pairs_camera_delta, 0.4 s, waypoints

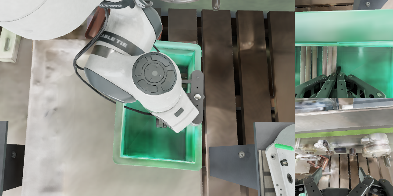R 468 -273 423, -6 -33 94, 99 6 9, 89. L 44 24 797, 10 18 98, -5 98 -18, 0. Camera 809, 5 -18 -98

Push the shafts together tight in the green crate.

L: position x=+1 y=-37 z=+8 rotation rx=+0.0 ry=-0.5 rz=+1.6
